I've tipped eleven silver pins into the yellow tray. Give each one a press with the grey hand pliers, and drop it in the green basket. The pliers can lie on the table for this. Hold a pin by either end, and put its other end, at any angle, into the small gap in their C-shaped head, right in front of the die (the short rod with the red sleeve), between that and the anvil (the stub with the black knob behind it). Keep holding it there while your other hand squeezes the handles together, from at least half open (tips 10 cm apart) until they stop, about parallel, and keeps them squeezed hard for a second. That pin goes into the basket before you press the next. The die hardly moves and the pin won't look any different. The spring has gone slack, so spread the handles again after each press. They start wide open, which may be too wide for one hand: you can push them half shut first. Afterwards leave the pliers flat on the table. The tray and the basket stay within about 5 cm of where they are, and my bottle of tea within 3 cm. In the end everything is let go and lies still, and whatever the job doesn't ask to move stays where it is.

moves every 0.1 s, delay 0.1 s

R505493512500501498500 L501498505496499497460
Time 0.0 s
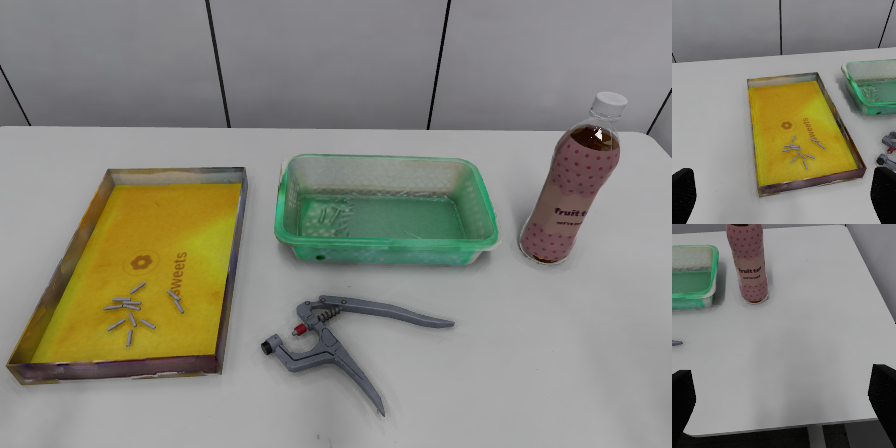C543 R581552273505552585600501494099 L428543276511543589599500487100

R510485524501502496500 L502497511492498494460
R514478534502504494500 L502495515489496492460
R512474540504503492500 L503495517488496491460
R509474543505501491500 L504496518488496491460
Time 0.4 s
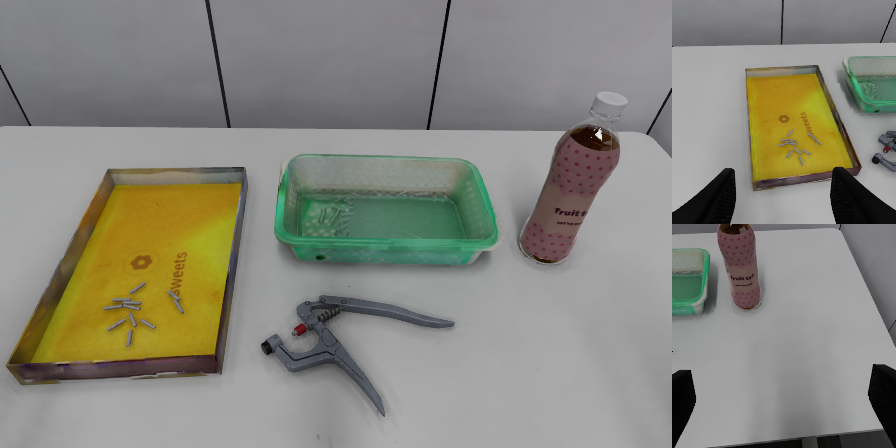C543 R584548282509553584600497491099 L429542280511551585599493491036

R506475544505500491500 L504497519488495491475
R502478545505498491500 L505498520488495491491
R497480545505496492500 L505499521488495491500
R495482545505496491500 L506500521488494490500
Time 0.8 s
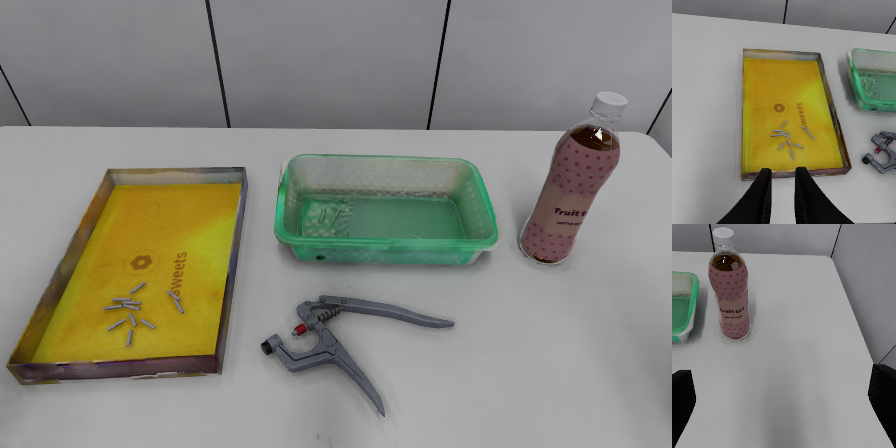C543 R585543296512550586599488493099 L430541286512561578599484498012

R489484545504494492500 L507502523488494491500
R485487544504493492500 L508503523488494491500
R482489544504492492500 L508503524488493492500
R478493542504491493500 L507504525488492493500
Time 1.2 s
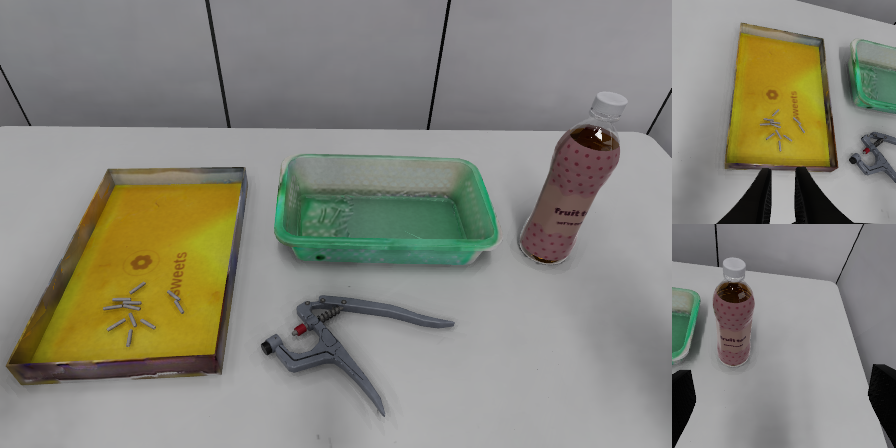C543 R581540309510547588598480500099 L432543293514571569596474507012

R474496541504490494500 L506506527488492494500
R472498539504489495500 L507508526488493494500
R469501537503488495500 L508510526488493494500
R467504534502487496500 L510511526488492494500
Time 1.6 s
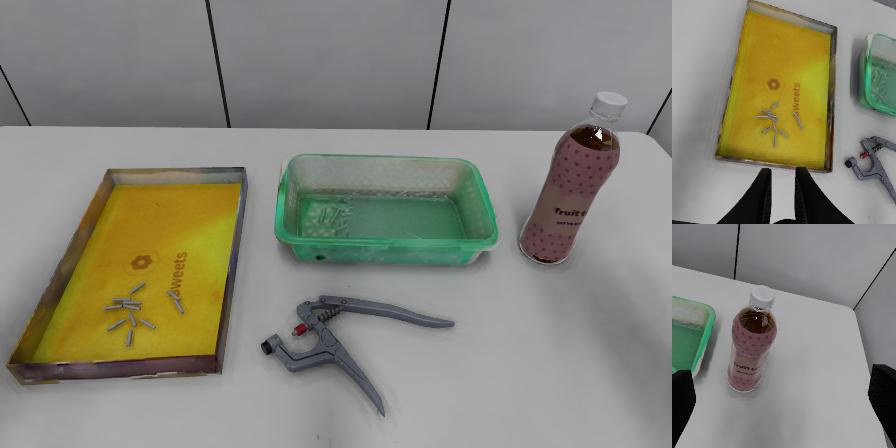C543 R573541321503545589596474510099 L434545301512579560594471519012

R466506533501486496500 L510513527488491494500
R464508529501486497500 L510515526488491495500
R462511527501485497500 L511517526489492495500
R461513525500485497500 L511518526489492496500
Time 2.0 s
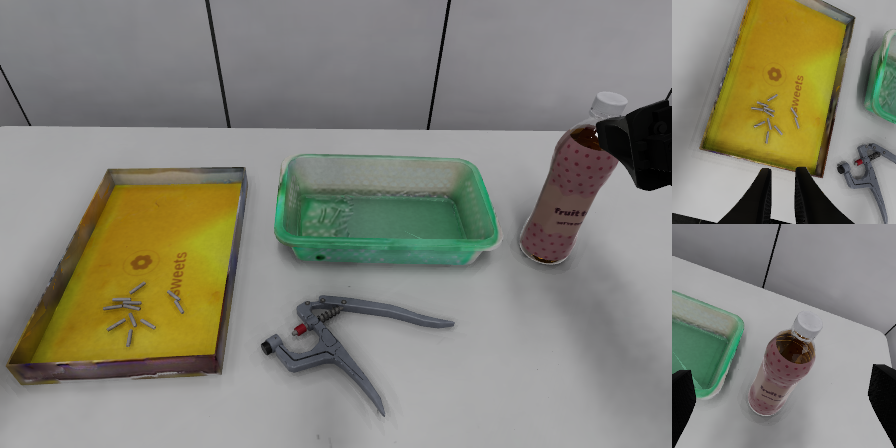C543 R562546331492547588592470524099 L436550310511587549590470533012

R461515522499485498500 L512520526489491496500
R460517519499485498500 L512522526489491497500
R460518516499485498500 L513523526489491497500
R460520513498485499500 L512526525489491498500
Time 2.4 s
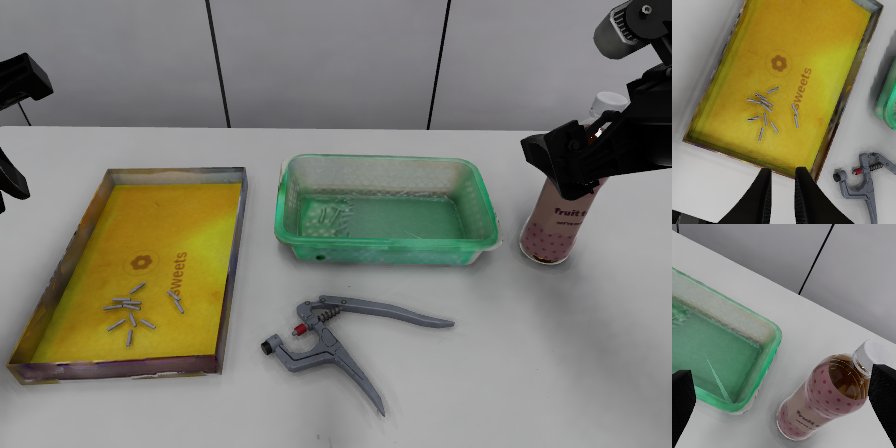C543 R550553337480550584587469539099 L440558318510593536585473546011

R460522511497485500500 L512528524489491498500
R460523509497485500500 L512529523489490499500
R461524506496485500500 L513532521489490500500
R461525503496485500500 L513534520489490500500
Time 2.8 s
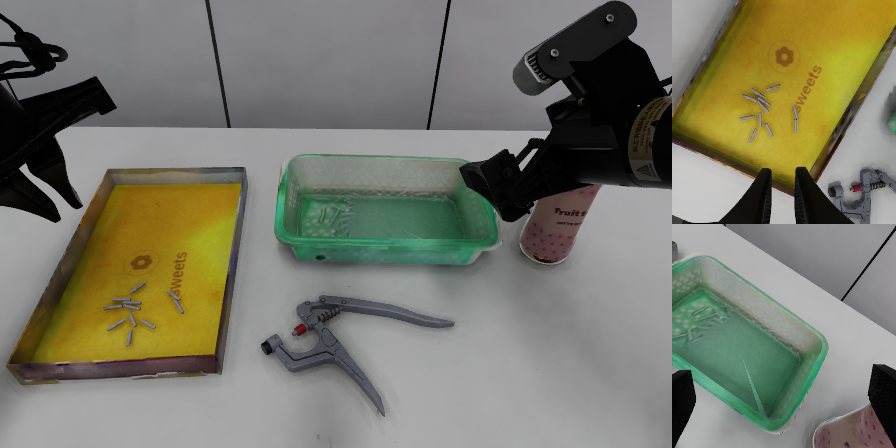C543 R538562340467554577580472553099 L443568325508597524579479558011

R462526501495485500500 L512535519489490500500
R463527498495485500500 L512537517490491501500
R463528495494486501500 L512538515490491502500
R464528493494486501500 L513539514490490502500
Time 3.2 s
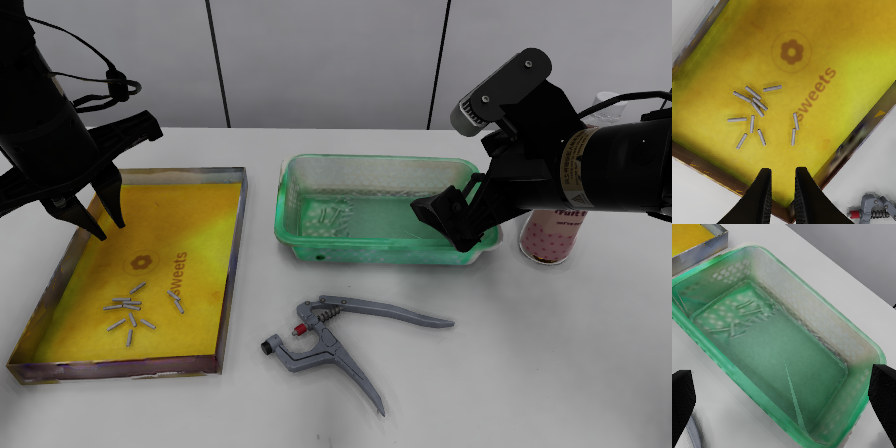C543 R527572339456560567570475567099 L447581330505599512572488568011

R465529491493486501500 L512540512490490502500
R466529489492486501500 L511541510490490503500
R467530487492486501500 L510541508490491503500
R469531484491486501500 L507527505494494502500
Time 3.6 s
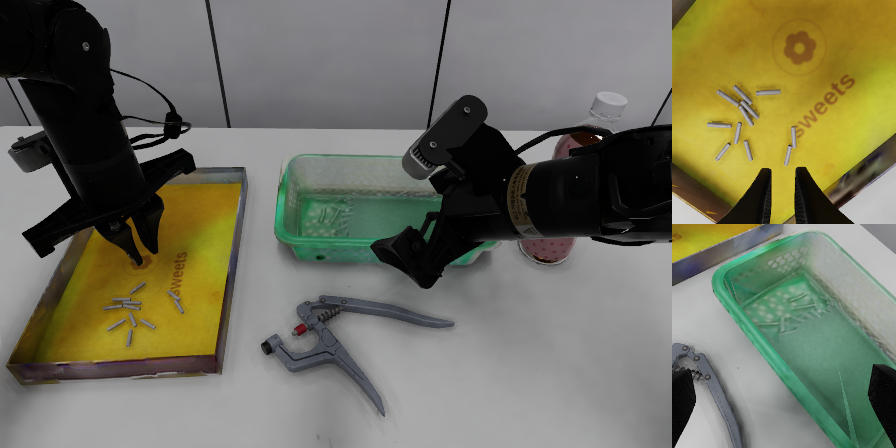C543 R517582335447565555560483578099 L450594334501600501564499577011

R471531482491486502500 L504514502497497501500
R473528482492487502500 L503504501
R480520486494490501500 L503501502
R484516488495492501500 L503501501
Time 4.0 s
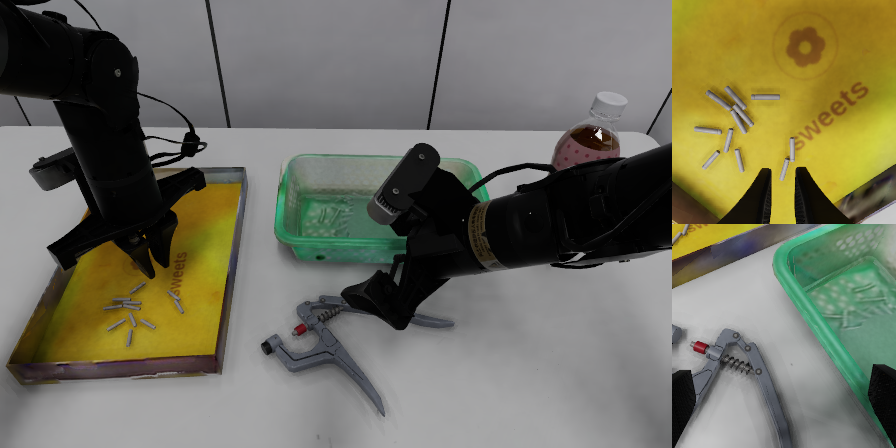C543 R509592330440569541549492587099 L450597334500600498562501578011

R486514489495493501500 L503501501
R487513489495493501500 L502501500
R489511490496494501500
R491509491497495501500
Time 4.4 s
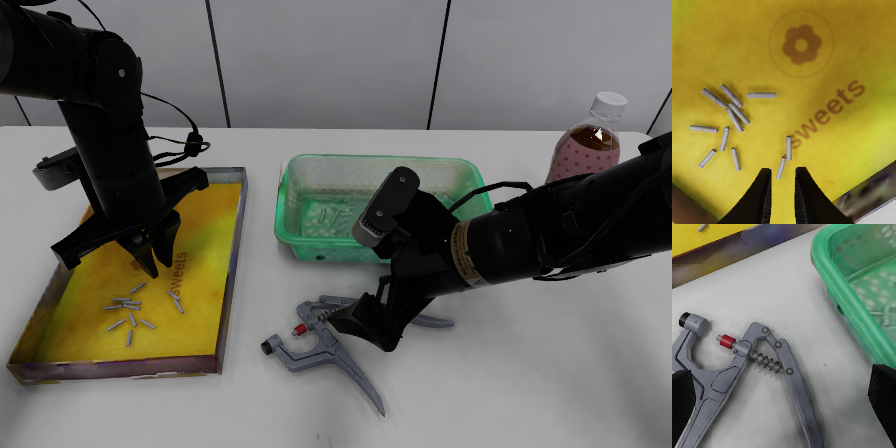C543 R506597326438571533543496590099 L451597334500600498562501578011

R492508493497496501500
R492507494498496501500
R492507494498496500500
R492506494498496500500
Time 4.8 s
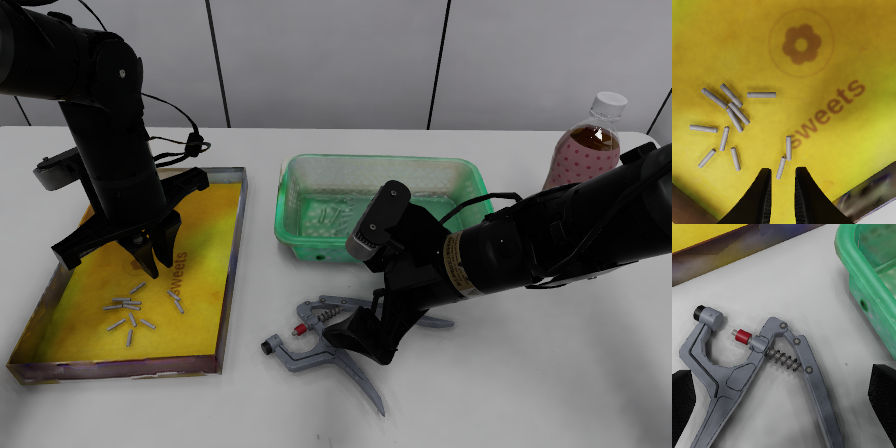C543 R504599324437572529541499591099 L451598334500600498562502578011

R493505494498496500500
R495504496499497501500
R496502498
R497500499
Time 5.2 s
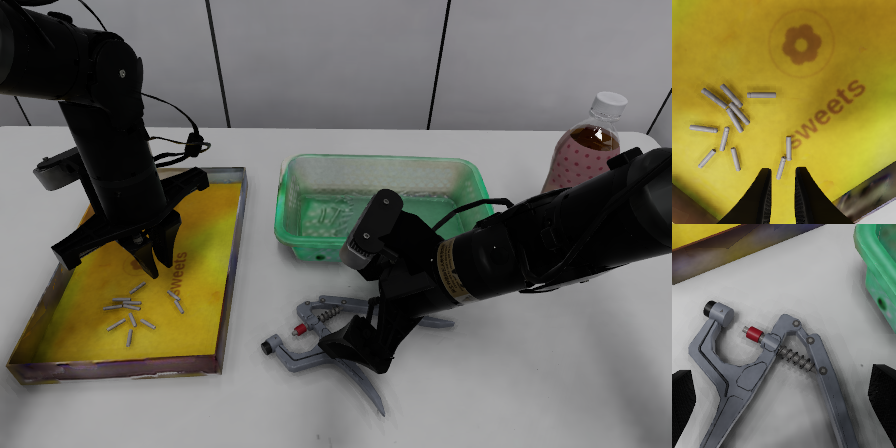C543 R503601323436572526538500592099 L451598334500600498562502578011

R497500499
R497500500
R498500500
R498500500
hold
